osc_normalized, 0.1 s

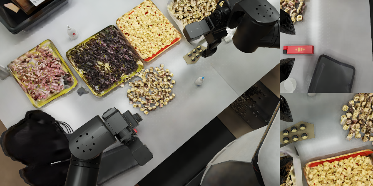R 384 -257 80, 11 13 -99, 97 -25 8, 71. L 304 135 62, -2 -11 -99, 4 99 -11, 47. Camera 228 150 961, 16 -13 -98, -63 -78 0

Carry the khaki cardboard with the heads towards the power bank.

[-0.014, 0.010, -0.015, -0.023, 0.023, 0.030, -0.47, 0.002, 0.005, 0.031, -0.042, 0.003, -0.015, -0.17]
